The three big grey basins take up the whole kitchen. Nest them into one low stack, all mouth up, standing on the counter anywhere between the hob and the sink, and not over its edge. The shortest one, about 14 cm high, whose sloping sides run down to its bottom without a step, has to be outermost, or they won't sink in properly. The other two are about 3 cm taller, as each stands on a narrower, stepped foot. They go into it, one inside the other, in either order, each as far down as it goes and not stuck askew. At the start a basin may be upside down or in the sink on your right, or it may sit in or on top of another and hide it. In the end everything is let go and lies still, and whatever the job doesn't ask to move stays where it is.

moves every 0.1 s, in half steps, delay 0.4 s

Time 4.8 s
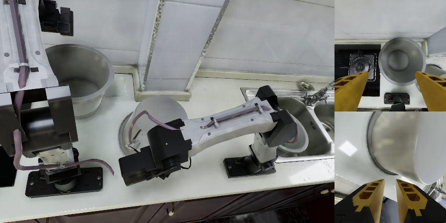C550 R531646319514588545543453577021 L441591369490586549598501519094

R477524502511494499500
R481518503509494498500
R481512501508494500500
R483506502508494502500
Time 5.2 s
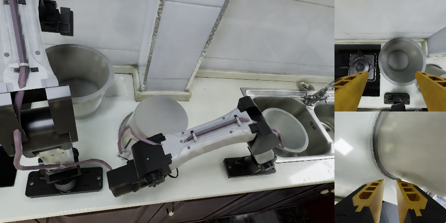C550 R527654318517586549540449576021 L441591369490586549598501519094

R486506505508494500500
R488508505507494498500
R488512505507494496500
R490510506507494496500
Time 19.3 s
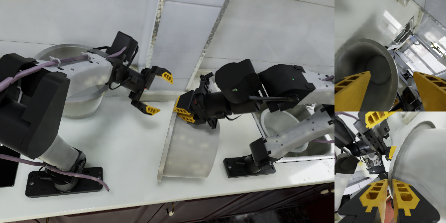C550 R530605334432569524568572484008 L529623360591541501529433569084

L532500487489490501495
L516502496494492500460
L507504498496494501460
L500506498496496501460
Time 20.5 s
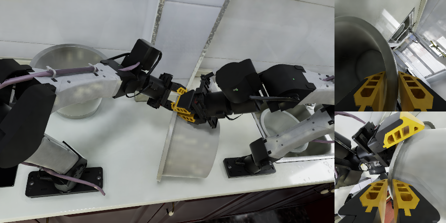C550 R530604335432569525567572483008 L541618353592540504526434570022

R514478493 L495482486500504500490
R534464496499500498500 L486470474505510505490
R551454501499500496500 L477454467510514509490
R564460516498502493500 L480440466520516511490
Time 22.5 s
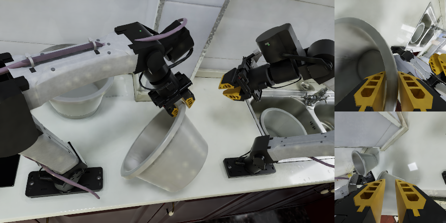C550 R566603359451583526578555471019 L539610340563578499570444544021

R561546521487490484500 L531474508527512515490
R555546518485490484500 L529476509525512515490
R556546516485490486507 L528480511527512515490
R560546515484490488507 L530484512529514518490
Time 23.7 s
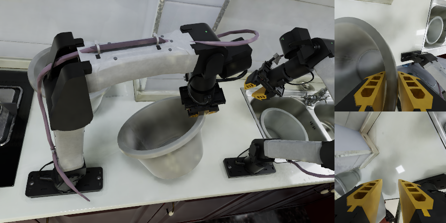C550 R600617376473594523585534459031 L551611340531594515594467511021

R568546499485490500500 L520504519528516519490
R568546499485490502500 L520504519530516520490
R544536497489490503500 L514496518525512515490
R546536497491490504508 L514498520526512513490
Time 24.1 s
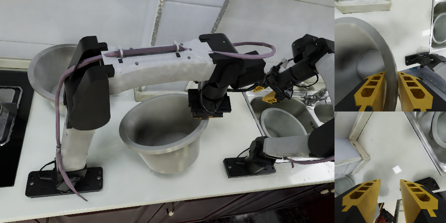C550 R614622378479596520585528456038 L554615341522595522597477502021

R557538496491492504508 L517502521527512515490
R571544495489494503500 L519510521528516519490
R551538494490492506500 L518506519525514515490
R551536494493492504500 L518506519525514515490
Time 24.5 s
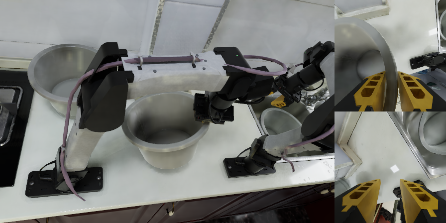C550 R625626379480597516585525455040 L557619342513595529599488493021

R559536494493494504500 L522508520527514515490
R571540495493496504500 L528518521531516518490
R554532497493494504500 L524510520525514515490
R558526498497492503507 L524508520526514513490
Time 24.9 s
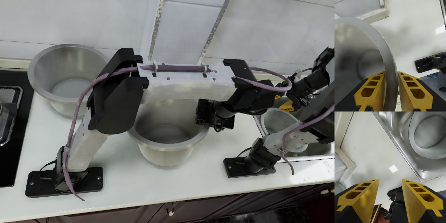C550 R636630380481597515585524453045 L559624343506593535599498487021

R566524500500494502507 L526510521526514511490
R580530502 L530518522528516513490
R558526500499494504500 L522512518524514512490
R558526500499494504500 L514514518522510512490
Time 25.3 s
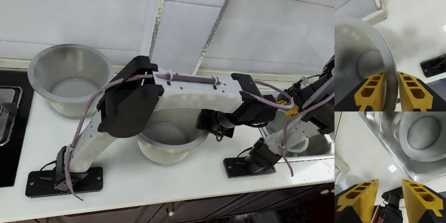C550 R646636379481597512585523452047 L561631343500591541598509480021

R565526498501494502500 L512516517521510507490
R581532500 L512524517520510509490
R558528498499494504500 L503524513517508513490
R558528498499494504500 L497524514516506512490
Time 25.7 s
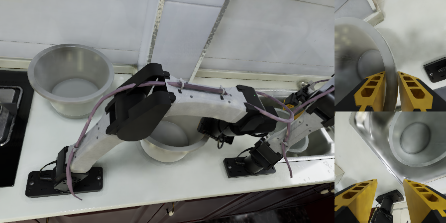C550 R658639379481597513585523452052 L564636344497589546596515476021

R564530500501494502500 L497520514515506508490
R581536500 L497524512513504507490
R556532498501496504500 L498520508509504506490
R556532498503494503500 L499518504507502504490
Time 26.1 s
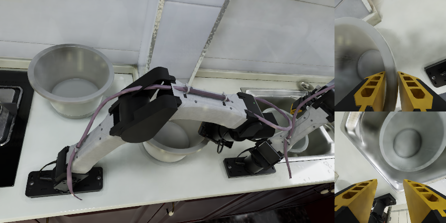C550 R669643379483597514585522452052 L567640345498587549595517474021

R564532500503494503500 L501518502
R580538502506496501500 L502520500
R556536500503496505500 L502518500
R551538501503494505500 L502518500
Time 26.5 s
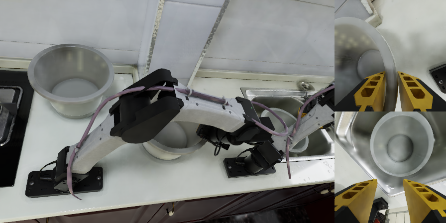C550 R680647379484598515586521453052 L566643346496585553594521473021

R559540504505494503500 L502518500
R563546503505496503500 L502518500
R545542501505496505500 L502518500
R530542503505496505500 L502518500
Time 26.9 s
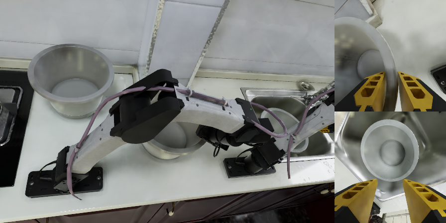C550 R692650379487598517587520454052 L566643346496584554594522473021

R525540506505496505500 L502518500
R521542505504496507500 L502518500
R516542504504498509500 L502518500
R511538505504498507500 L502518500
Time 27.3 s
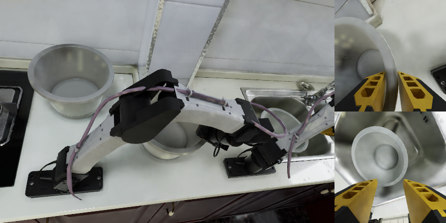C550 R702655379489598518588518456052 L566643346496584554594522472021

R509532504504498507500 L502518500
R503532505504498509500 L502518500
R501534504504500509500 L502518500
R499538504504500509500 L502518500
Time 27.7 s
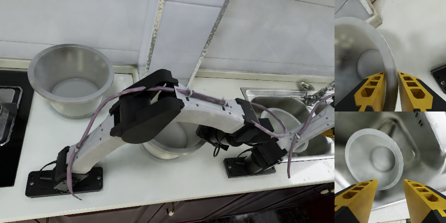C550 R706659379490598519589517457052 L566643346496584554594522472021

R498538501504500509500 L502518500
R492534500503500513500 L502518500
R486532499503500513500 L502518500
R485530500503500513500 L502518500
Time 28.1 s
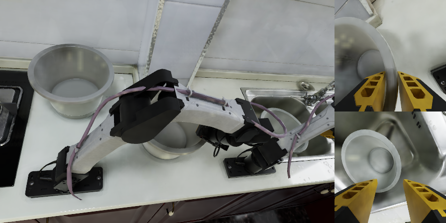C550 R708661380491598520589516458052 L566643346496584554594522472021

R485528500503500513500 L502518500
R484528500503500513500 L502518500
R484528500503500513500 L502518500
R484528498501500513500 L502518500
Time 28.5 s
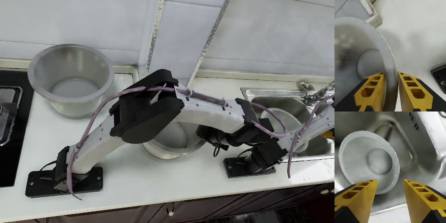C550 R709662380492598520589516458052 L566643346496584554594522472021

R484528498500500515500 L502518500
R484528498500500515500 L502518500
R484528500501500513500 L502518500
R484528498501500513500 L502518500
R484528498501500513500 L502518500
R484528498501500513500 L502518500
R484528498501500513500 L502518500
R484528498501500513500 L502518500
R484528498501500513500 L502518500
R486524499501500513500 L502518500
R488518499501500511500 L502518500
R492508500502500507500 L502518500
R496502501 L502518500
R496500501 L502518500
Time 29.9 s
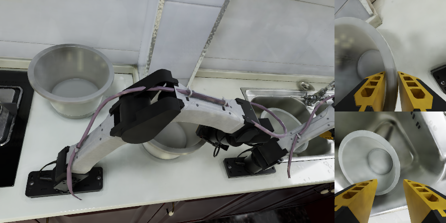C550 R709664380490597520589518458052 L566643346496584554594522472021

R496500501 L502518500
R496500499 L502518500
R496500499 L500518500
R496502499 L502518500
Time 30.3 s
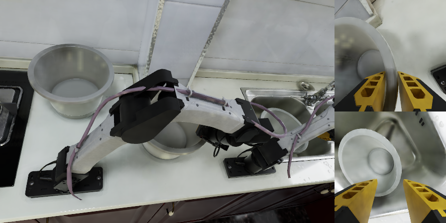C550 R708665380488597521588520458052 L566643346496584554594522472021

R498506500 L502514500502500500531
R500510500 L502512500502500500531
R502526499 L500506500501500502523
R504540499 L498502500
R508564500 L499490496
R504580499 L501478490
R495562497 L506478491
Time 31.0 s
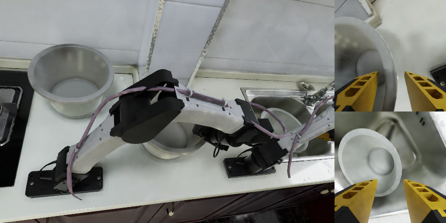C550 R708666380488597521588521458052 L566643346497584554594521472050

R489556495499500506500 L512452484503500495507
R494554499 L506430477501498496507
R494546499 L509436480502498492500
R487540495499500506500 L501432488500498492500
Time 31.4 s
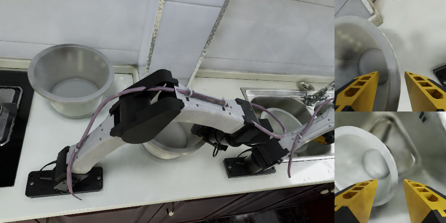C550 R711675380488597522588520458052 L565643346495584554593524472050

R489530495 L477428494497500497500
R492522498 L478424499497500495500
R493518496 L465424508496500493505
R491514496 L450424518494502492505
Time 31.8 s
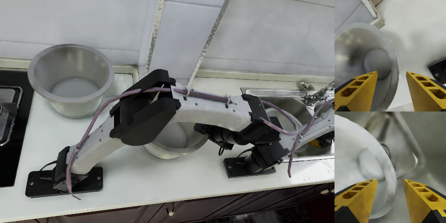C550 R711683380488597522588520458052 L564635343493584553593525472056

R493510496 L433426529491502496500
R492508498 L445446523494502499500
R492510498499500504460 L441462520493504502500
R492510498499500504460 L434472518490506506500
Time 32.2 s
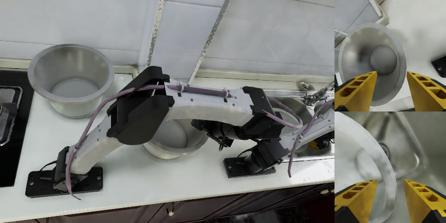C550 R710685380488597522588520458052 L560628342491586551592527471060

R494510499499500504468 L418468525488504507500
R495508497497500503480 L433466520491504502500
R495510497498500501480 L434466518494506500500
R494510499498500501480 L427472519491508502500
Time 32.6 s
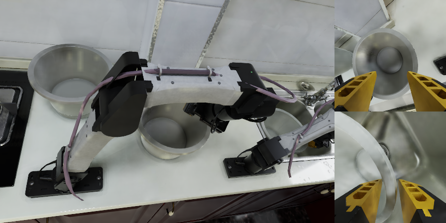C550 R710685380488597522588520458026 L551621346491588547592525470061

R494510499 L416472524491508504500
R494510499 L434476518493506502500
R495510497 L434478516494508500505
R494512499 L428484517494510500505
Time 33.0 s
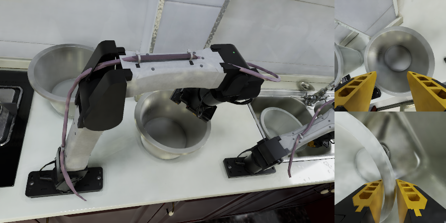C550 R710685380488597522588521458020 L540617350489590543591526468061

R494512499 L412482521494508500500
R495512497 L436482517497508497500
R495506497 L440484516497510497500
R495498497 L434492516497510497500
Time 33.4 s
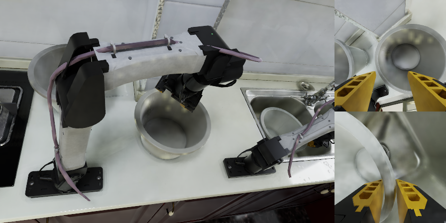C550 R710685380488597522588521458020 L528614354488591539590526466064

R495492497 L420492521497510497500
R495492497 L439490513499510496500
R497476495 L441492512499512496500
R494458492 L435498513499512496500
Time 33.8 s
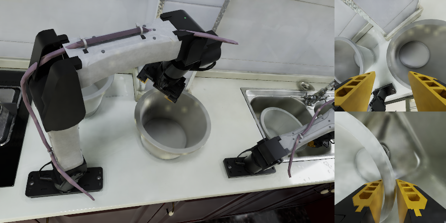C550 R710685380488597522588521458020 L516612358489592537590525465065

R494442490 L419498517499512496500
R501440494 L442494510501512496505
R506414491502500492490 L443500506500514498505
R505390489504500491490 L438510507501514496500
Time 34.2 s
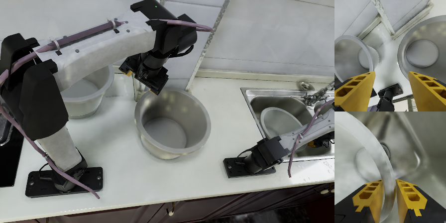C550 R710685380487597522588522458020 L504612361491593536590523463065

R505376489507500489490 L427512511502512499500
R507370489510500486490 L441514506503514497500
R503372488510500486490 L456520501502514499500
R499376487509500488490 L465526499500512498500
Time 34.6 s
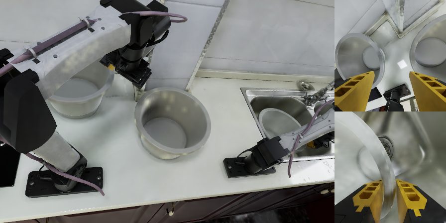C550 R706682377482597518587524457020 L492612364493593536590522462069

R497374489509500488490 L480524499500510498500
R498372493509500488490 L490520498500508498500
R503372497510500486490 L499518498501508496500
R506368500510500484490 L499510498503504497500
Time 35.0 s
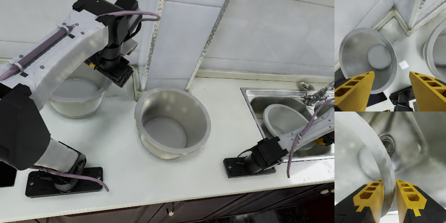C550 R704669373482597518587524457020 L481615366494592538590522461069

R506370501510500484490
R504378501510500486490
R505400505510500486490 L502496500
R505410505508500485490
